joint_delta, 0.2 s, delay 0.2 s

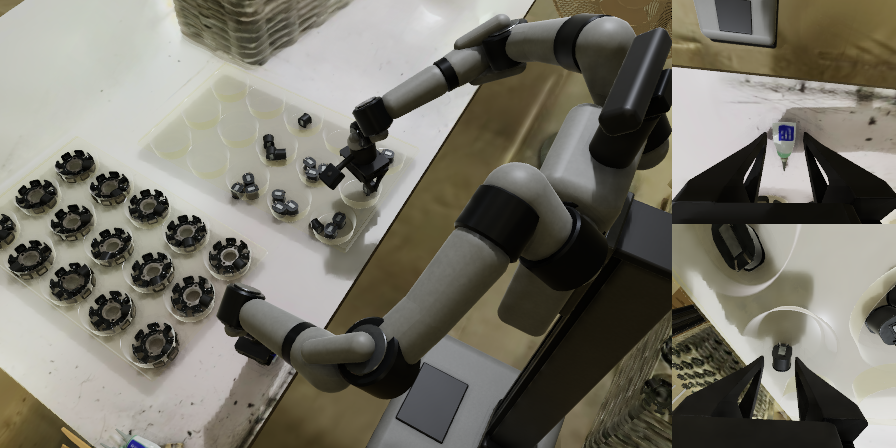R joints -49 30 -69 -92 8 73 -51, 404 -132 39, -15 -4 -99, 90 -42 -12, 39. L joints -37 58 -50 -84 -76 -58 -34, 388 319 16, -1 1 -100, -9 100 1, 45. Camera 42 666 1110, 28 -50 -82, -87 -49 0

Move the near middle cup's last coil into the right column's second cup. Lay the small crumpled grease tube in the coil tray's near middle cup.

R496489482533532483535501 L500500500500500500500501
